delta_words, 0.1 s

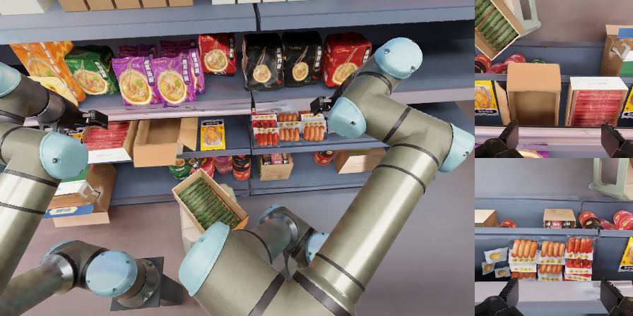R 278 531 542, -6 89 46, -100 -2 -8, 87. L -448 525 484, -4 89 45, -100 0 -8, 88. Camera 945, -1 82 57, 100 1 0

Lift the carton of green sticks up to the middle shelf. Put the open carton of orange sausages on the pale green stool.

R left 4 down 3 tipaway 0 close 5 L down 2 away 1 close 6
